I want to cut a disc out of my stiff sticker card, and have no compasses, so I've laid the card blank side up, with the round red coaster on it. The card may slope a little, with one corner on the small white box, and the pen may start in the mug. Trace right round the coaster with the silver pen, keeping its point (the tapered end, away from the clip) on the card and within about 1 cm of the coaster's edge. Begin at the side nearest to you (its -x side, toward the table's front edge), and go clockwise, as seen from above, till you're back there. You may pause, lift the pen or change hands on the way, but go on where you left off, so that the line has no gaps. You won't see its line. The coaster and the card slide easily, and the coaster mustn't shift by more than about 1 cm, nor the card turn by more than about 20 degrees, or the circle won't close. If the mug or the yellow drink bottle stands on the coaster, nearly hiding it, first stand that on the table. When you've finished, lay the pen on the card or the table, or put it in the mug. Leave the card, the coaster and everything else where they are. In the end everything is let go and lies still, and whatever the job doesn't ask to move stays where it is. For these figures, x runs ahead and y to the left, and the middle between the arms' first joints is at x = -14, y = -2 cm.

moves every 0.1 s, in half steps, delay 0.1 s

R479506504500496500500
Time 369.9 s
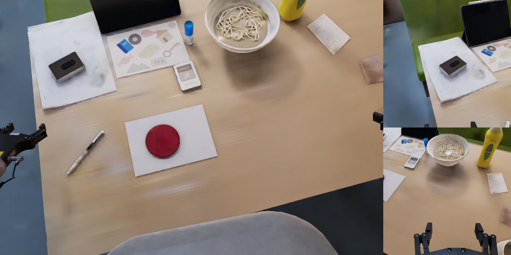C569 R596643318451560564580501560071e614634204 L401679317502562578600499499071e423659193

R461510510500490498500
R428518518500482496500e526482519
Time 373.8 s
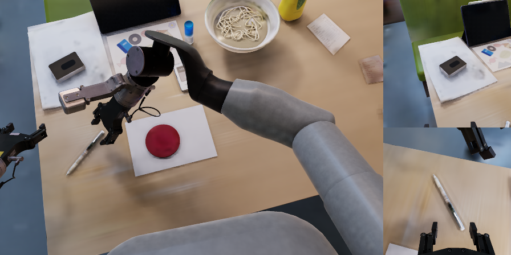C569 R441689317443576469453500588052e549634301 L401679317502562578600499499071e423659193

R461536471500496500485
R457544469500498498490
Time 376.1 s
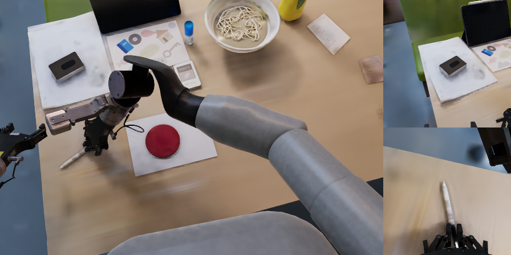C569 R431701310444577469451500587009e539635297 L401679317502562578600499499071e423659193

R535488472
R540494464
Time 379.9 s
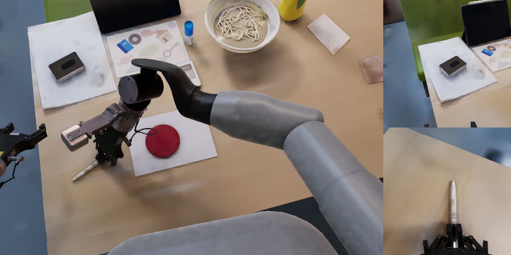C569 R441701302450576459436499577008e545633300 L401679317502562578600499499071e423659193

R502478500500500498507
R502456500
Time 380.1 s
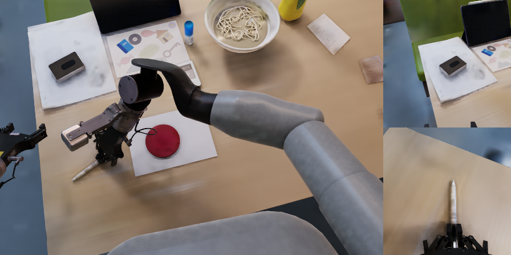C569 R441701302451577459436500577008e546633301 L401679317502562578600499499071e423659193

R510424503512482501500
R519406506524466503500
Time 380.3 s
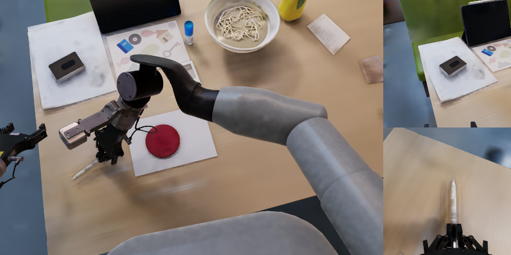C569 R442696303453578459434499575008e547630302 L401679317502562578600499499071e423659193

R527418513530458501500
R531440514534456500500
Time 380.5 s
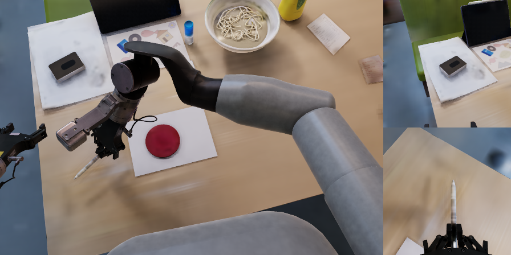C569 R445688304458582461425493565008e548625306 L401679317502562578600499499071e423659193

R533454514534456500500e509426527
R535456510534454500500e509422525
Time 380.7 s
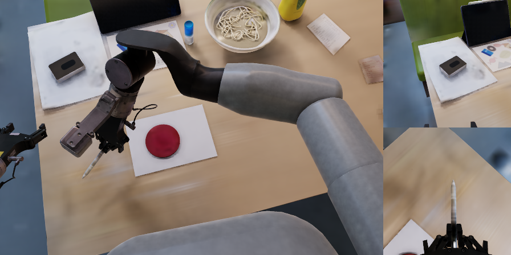C569 R449682305466587465413484547008e549616309 L401679317502562578600499499071e423659193

R536462518536454500500
R535466514534454500500
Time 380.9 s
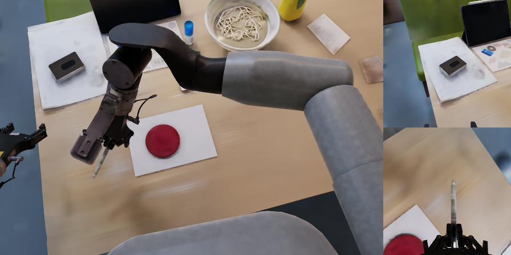C569 R452679307470591471408480534008e550611310 L401679317502562578600499499071e423659193

R535472510532456498500
R535474508532456498500e513428510
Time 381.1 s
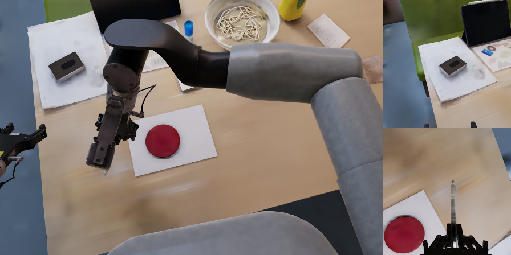C569 R456676309474594478404477516008e551606312 L401679317502562578600499499071e423659193

R535478510534454500500e515424508
R538480516536454498500
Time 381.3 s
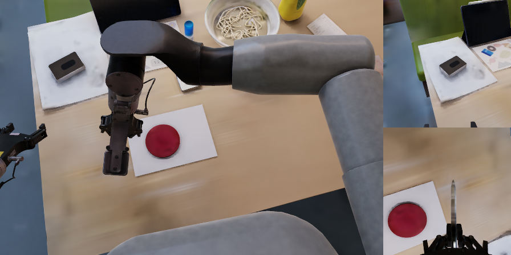C569 R460674310478596486403477497008e553600312 L401679317502562578600499499071e423659193

R537484510532456498500
R535488508532456500500
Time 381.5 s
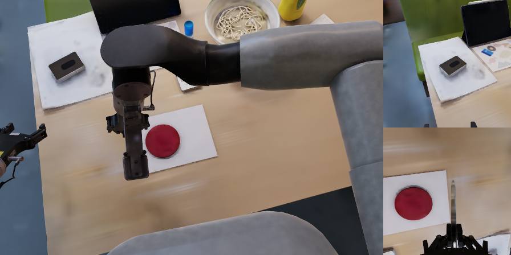C569 R465673312481598497406481473008e556594313 L401679317502562578600499499071e423659193

R535494508532454500500e524448499
R536498506532454498500e523448497
